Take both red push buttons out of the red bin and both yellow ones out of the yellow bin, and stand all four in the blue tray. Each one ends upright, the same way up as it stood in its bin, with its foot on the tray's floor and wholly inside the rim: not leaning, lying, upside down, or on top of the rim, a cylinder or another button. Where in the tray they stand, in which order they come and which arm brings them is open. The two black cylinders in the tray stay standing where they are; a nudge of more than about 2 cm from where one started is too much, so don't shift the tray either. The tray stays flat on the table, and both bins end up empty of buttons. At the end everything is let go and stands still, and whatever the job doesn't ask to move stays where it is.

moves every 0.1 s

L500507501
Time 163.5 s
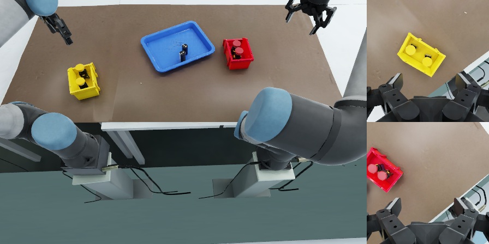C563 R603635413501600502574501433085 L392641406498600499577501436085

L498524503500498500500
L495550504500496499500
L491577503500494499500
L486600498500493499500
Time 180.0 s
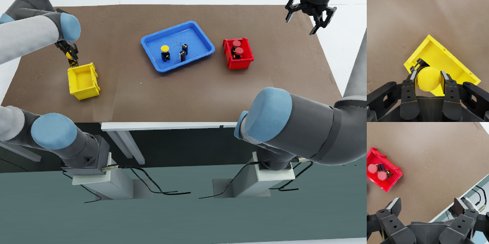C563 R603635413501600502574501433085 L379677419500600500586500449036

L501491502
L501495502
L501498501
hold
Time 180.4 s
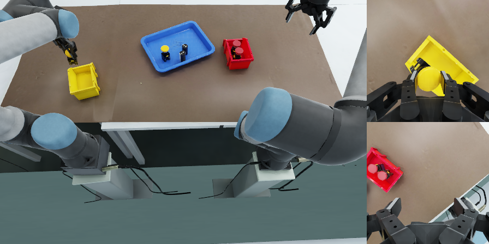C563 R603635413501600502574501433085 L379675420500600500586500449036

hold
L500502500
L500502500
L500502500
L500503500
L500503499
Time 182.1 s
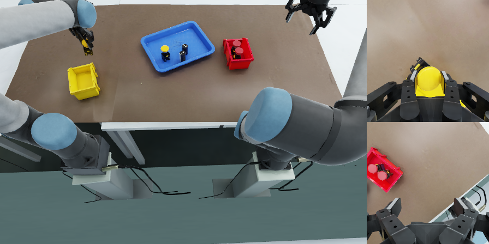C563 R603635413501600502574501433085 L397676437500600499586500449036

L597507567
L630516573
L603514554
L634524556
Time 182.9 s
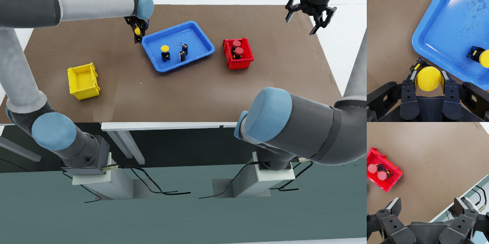C563 R603635413501600502574501433085 L449685464499600499586500449036

L588524516
L566518511
L544511507
L525505505
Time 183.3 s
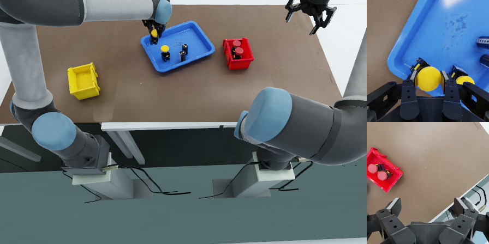C563 R603635413501600502574501433085 L466690467499600499586500449036

L513501504
L506499503
L500498502
L497498501
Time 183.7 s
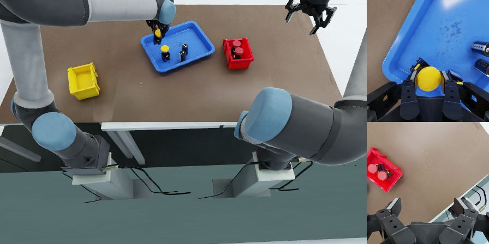C563 R603635413501600502574501433085 L470691468500600500586500449036

L495499500
L495499500
L495499499
L496499499
L497499499
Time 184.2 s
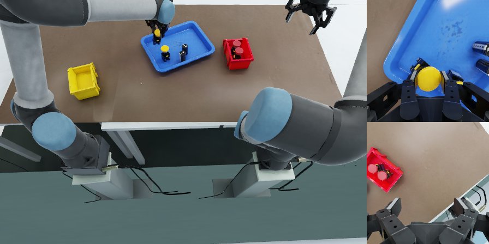C563 R603635413501600502574501433085 L469690468500600500586500449036

hold
hold
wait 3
L501506500
L501512500
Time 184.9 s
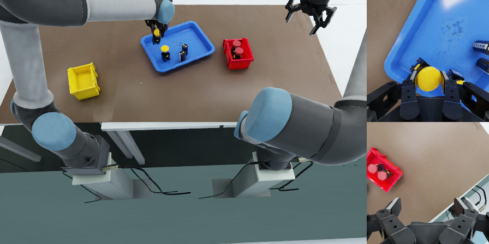C563 R603635413501600502574501433085 L468690468500600500586500449036

L501518500
L501523500
L501526500
L500528500
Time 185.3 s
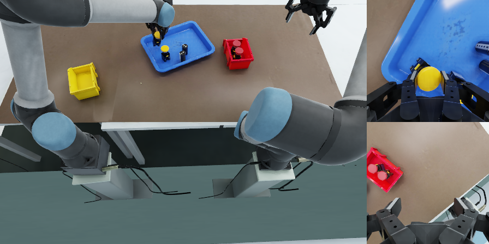C563 R603635413501600502574501433085 L468694468500600500586500449036

L500523499
L500518499
L500513499
L500510499
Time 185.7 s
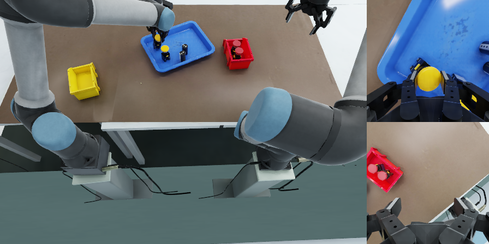C563 R603635413501600502574501433085 L468698468500600500586500449036

L500506499500500500520
L501503500500500500520
L501496500499500500520
L501489500499500500520
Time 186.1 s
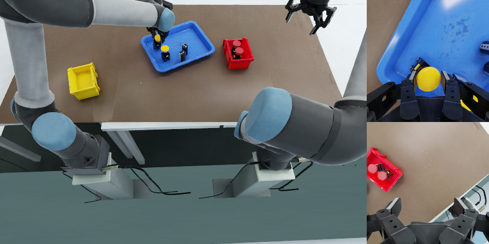C563 R603635413501600502574501433085 L468698468500600500586500449046

L501472499499500500517
L501456500
L486448499
L471445498
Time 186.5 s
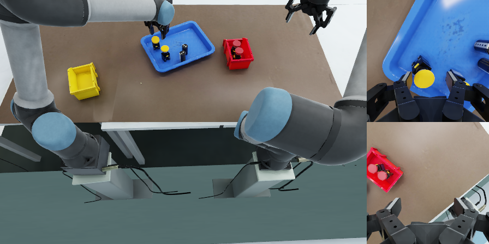C563 R603635413501600502574501433085 L467690467500600499586500449056

L457445497
L447446496
L442447495
L439449494
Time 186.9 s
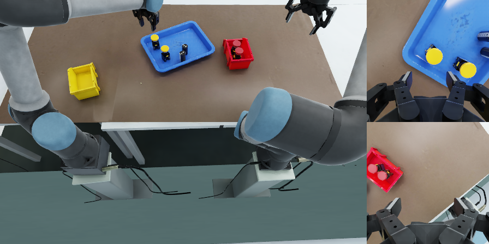C563 R603635413501600502574501433085 L456677466500600500586500449056

L448458494
L458467495
L472478496
L483487498
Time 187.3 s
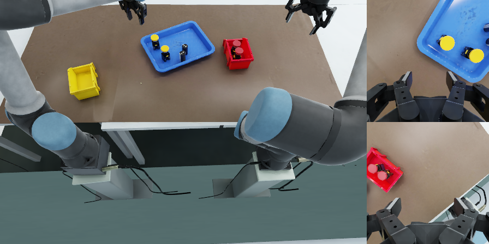C563 R603635413501600502574501433085 L445668465500600500586500449056

L491494499
L496498499
L498499499
hold
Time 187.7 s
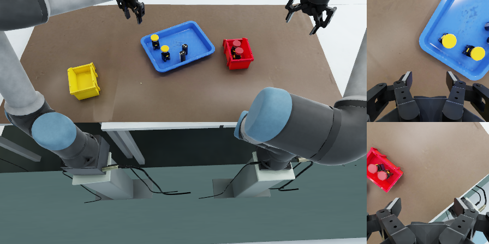C563 R603635413501600502574501433085 L444667464500600500586500449056

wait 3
R499505506
R495519523500498500500
R486541546500496500500
R473567569499494500500
R455593584499492501500
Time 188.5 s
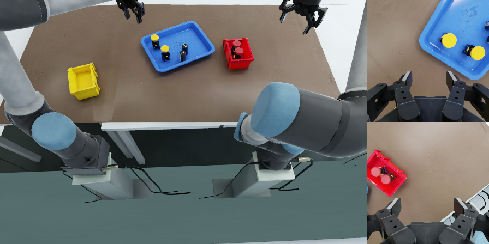C563 R600642423501600502576501435085 L444667464500600500586500449056

R459580569499493501500
R444594568499492501500
R432604560499491500500
R443584545499493500500
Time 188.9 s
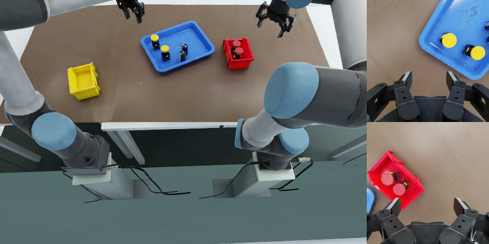C563 R588664440500600501580501440085 L444667464500600500586500449056

R435590538499493500500
R437584528499494500500
R445572519499495500500
R460552512499496500500
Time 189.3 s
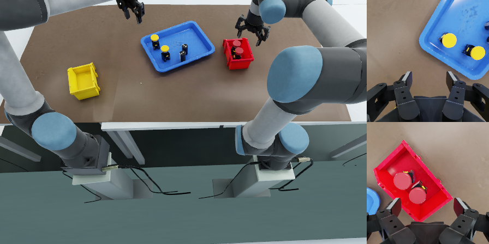C563 R573684447500600501583500445085 L444667464500600500586500449056

R475533505
R486519502
R493510500
R496506500
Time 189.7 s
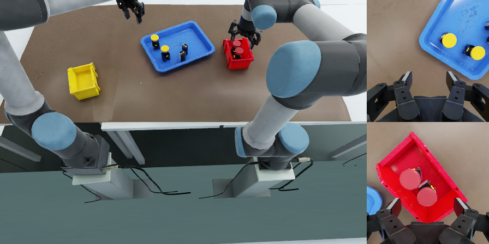C563 R568689448500600500584500446085 L444667464500600500586500449056

R498504499
R499502499
hold
hold
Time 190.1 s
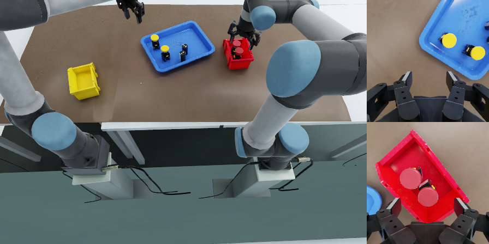C563 R568690448500600500584500446085 L444667464500600500586500449056

hold
hold
R500506499500500500465
R500511499500500500465
R500514498500500500465
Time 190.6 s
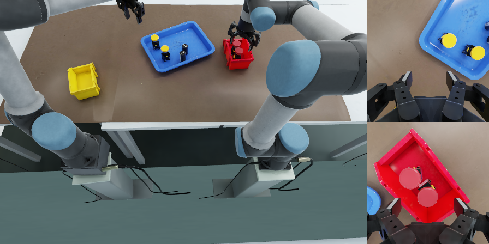C563 R568691448500600500584500446078 L444667464500600500586500449056

R500518499
R500520499500500500479
R500522500500500500494
R500518500
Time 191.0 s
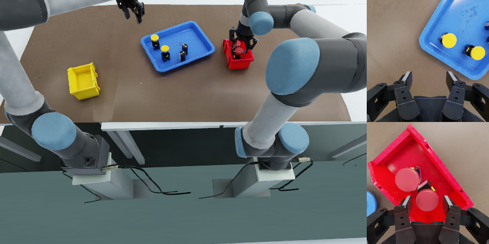C563 R568696447500600500584500446050 L444667464500600500586500449056

R500513501
R500509501
R500505501
R500504500
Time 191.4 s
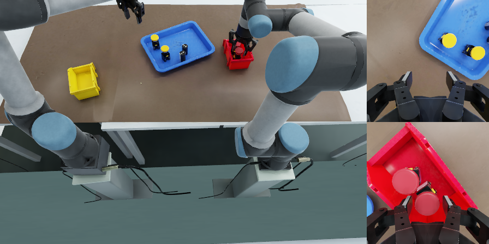C563 R568698448500600500584500446050 L444667464500600500586500449056

R500501500500500500460
R500498500500500500460
R500492501500500500460
R500487501
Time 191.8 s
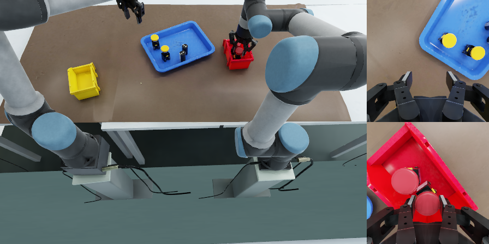C563 R568699447500600499584500446037 L444667464500600500586500449056

R500469501500500500463
R500452501501500500463
R500437501501500500463
R500428502
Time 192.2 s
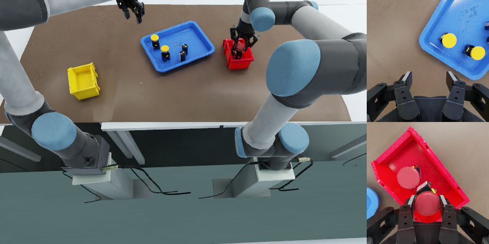C563 R568690447500600499584499446037 L444667464500600500586500449056

R500423501
R500420501
R500429501
R500437501
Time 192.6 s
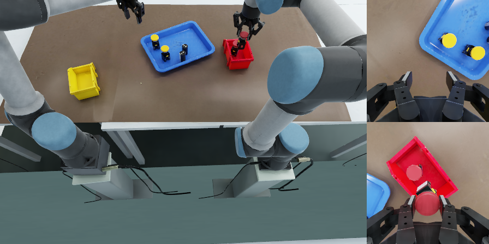C563 R568673447500600499584499446037 L444667464500600500586500449056

R500455501
R500470500
R500482500
R500489500
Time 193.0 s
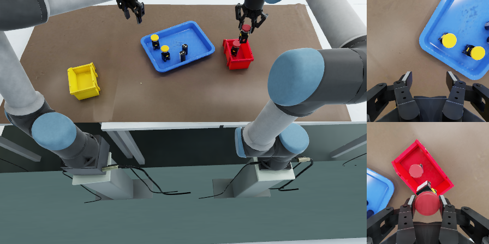C563 R568665447500600499584499446037 L444667464500600500586500449056

R500493501
R500494501
R500495501
R500496501
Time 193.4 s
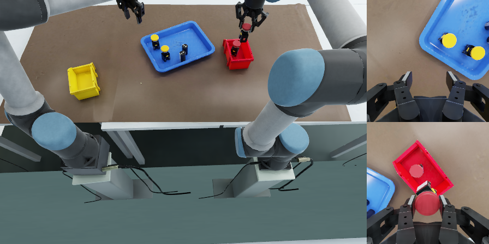C563 R568664448500600500584500446037 L444667464500600500586500449056

hold
hold
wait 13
R491505507
R466516524
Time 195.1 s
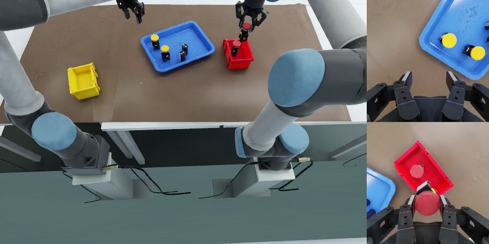C563 R567664448500600500584500446037 L444667464500600500586500449056

R429534544
R390553559
R402547550
R381560548
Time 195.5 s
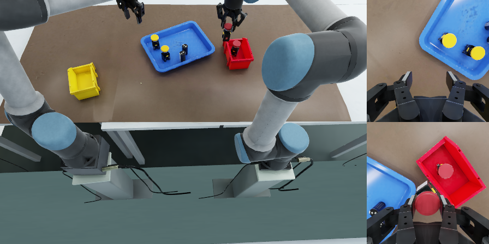C563 R547674459500600499584500446037 L444667464500600500586500449056

R410545532
R402551527
R415545519
R436534513
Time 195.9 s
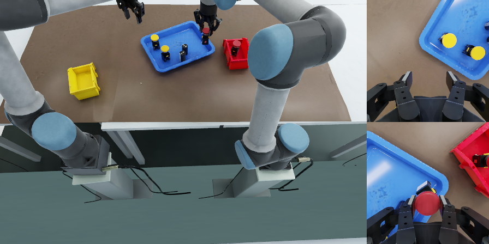C563 R525686465500600499584499446037 L444667464500600500586500449056

R457522508
R476512505
R488505503
R495501502
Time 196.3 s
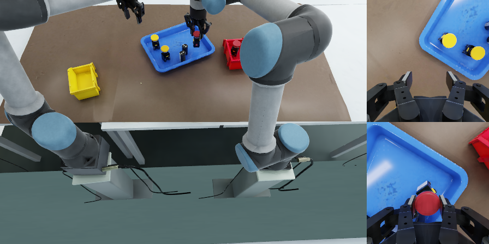C563 R516690466500600500584500446037 L444667464500600500586500449056

hold
R503497500
R504497500
R504497499
R504497499
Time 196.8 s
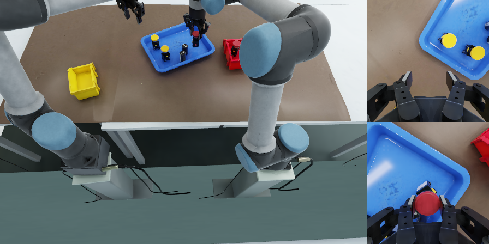C563 R515690467500600500584500446037 L444667464500600500586500449056

R503498499
R503499499
hold
hold
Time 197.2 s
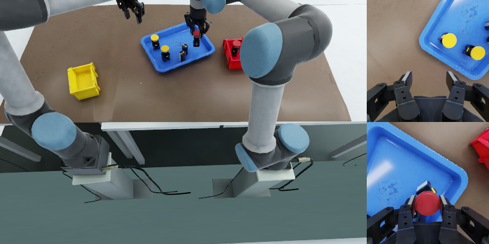C563 R516690467500600500584500446037 L444667464500600500586500449056

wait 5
R499506500
R499512500
R499518500
R499523500
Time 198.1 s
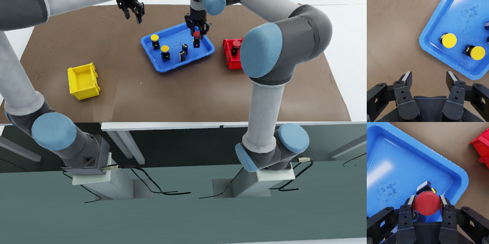C563 R516692466500600500584500446037 L444667464500600500586500449056

R499524500
R499524500
R499521500
R499517500
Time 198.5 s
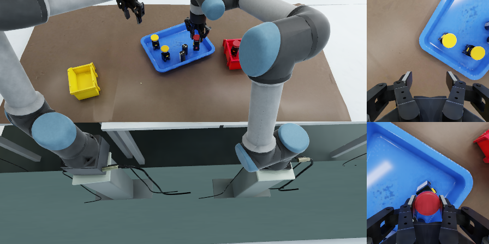C563 R516697466500600500584500446037 L444667464500600500586500449056

R499513500
R499510500
R499507500
R499504500500500500519
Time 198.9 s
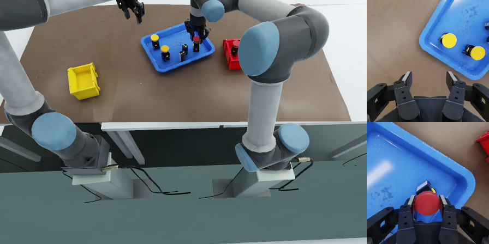C563 R516699466500600500584500446037 L444667464500600500586500449056

R499501500500500500519
R499494500500500500519
R499487500500500500519
R499479500500500500515
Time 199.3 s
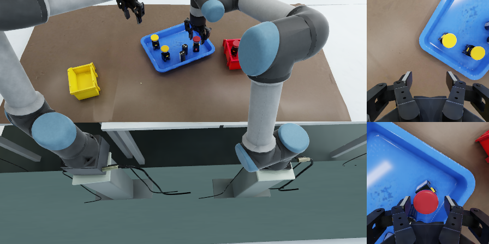C563 R516698466500600500584500446056 L444667464500600500586500449056

R499471500
R499472500
R499476500
R499483500
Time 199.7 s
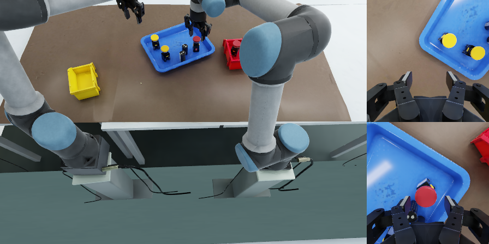C563 R517693466500600500584500446056 L444667464500600500586500449056

R499488501
R499492501
R499494501
R499495501
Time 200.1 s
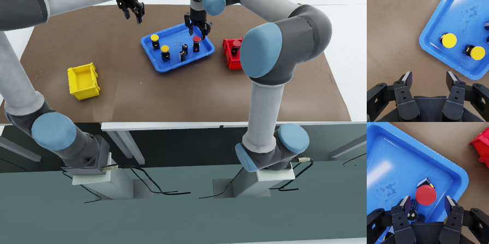C563 R517691466500600500584500446056 L444667464500600500586500449056

R499495501
R499496501
R499497500
R499498500
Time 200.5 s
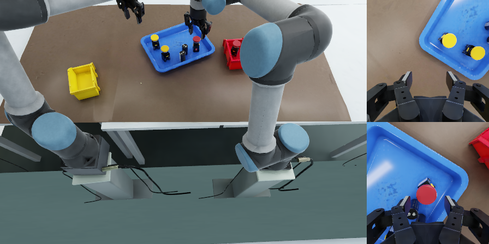C563 R516690466500600500584500446056 L444667464500600500586500449056

hold
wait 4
R516500500499503500500
R556498499499511500500
R604497493499521500500
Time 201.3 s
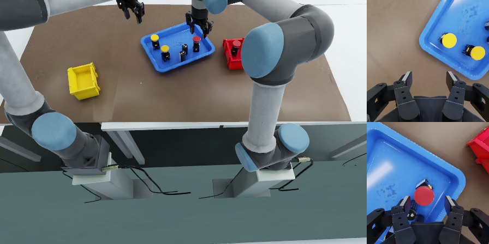C563 R520690467500600500583500444056 L444667464500600500586500449056

R644498482500529500500
R624499482500525500500
R625502473500526500500
R600504472500522500500
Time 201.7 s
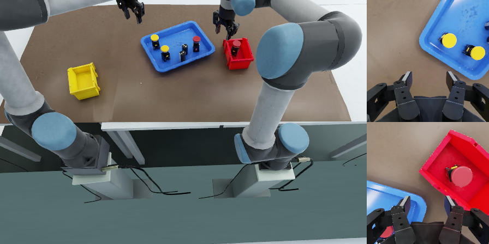C563 R551689464500600500569500427056 L444667464500600500586500449056

R572504478500516500500
R546504484500511500500
R525503491500506500500
R513503495500503500500
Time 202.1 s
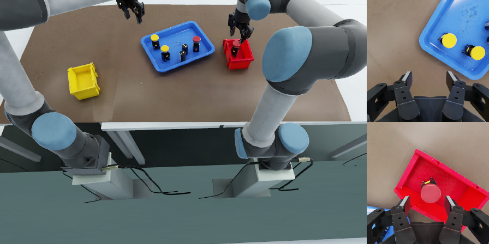C563 R565689460500600500561500420056 L444667464500600500586500449056

R506502497
R504502499
R502502499
hold
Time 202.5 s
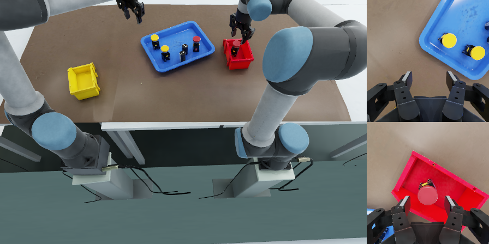C563 R566690460500600500560500420056 L444667464500600500586500449056

hold
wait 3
R499506500
R500512500
R500516500
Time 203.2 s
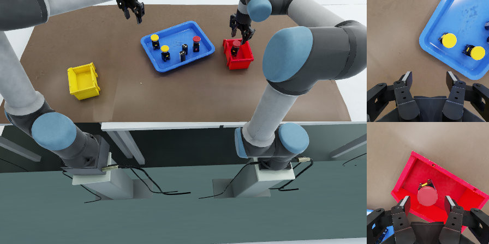C563 R566691460500600500560500420056 L444667464500600500586500449056

R500521500
R500523500
R500525500
R500520500
